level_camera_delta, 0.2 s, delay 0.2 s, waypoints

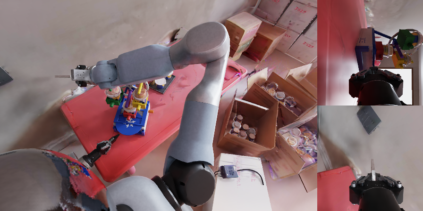R -401 583 549, -74 50 45, 1 -66 75, 11. L -211 821 354, 68 2 73, 2 -100 1, 0. Camera 883, 0 83 55, 100 0 0

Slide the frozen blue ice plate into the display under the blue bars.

R500501500500500499489 L516498488498500501500
